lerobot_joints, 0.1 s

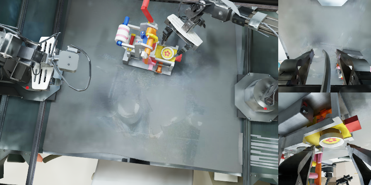R joints -36 10 14 34 64 81, 136 -70 119, -37 35 -86, -65 -76 -3, 58. L joints -12 -39 30 3 86 -14, -30 282 247, 0 -22 -97, 100 1 0, 47. Camera -196 22 919, 19 1 -98, 9 -100 1
{"right_j1.pos": -35.8, "right_j2.pos": 10.5, "right_j3.pos": 14.0, "right_j4.pos": 34.3, "right_j5.pos": 63.6, "right_j6.pos": 80.6, "right_grip.pos": 97, "left_j1.pos": -12.5, "left_j2.pos": -39.4, "left_j3.pos": 30.1, "left_j4.pos": 3.0, "left_j5.pos": 86.3, "left_j6.pos": -14.0, "left_grip.pos": 80}

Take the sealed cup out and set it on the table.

{"right_j1.pos": -35.0, "right_j2.pos": 12.0, "right_j3.pos": 14.3, "right_j4.pos": 34.6, "right_j5.pos": 62.5, "right_j6.pos": 79.7, "right_grip.pos": 99, "left_j1.pos": -12.5, "left_j2.pos": -39.4, "left_j3.pos": 30.1, "left_j4.pos": 3.0, "left_j5.pos": 86.3, "left_j6.pos": -14.0, "left_grip.pos": 81}
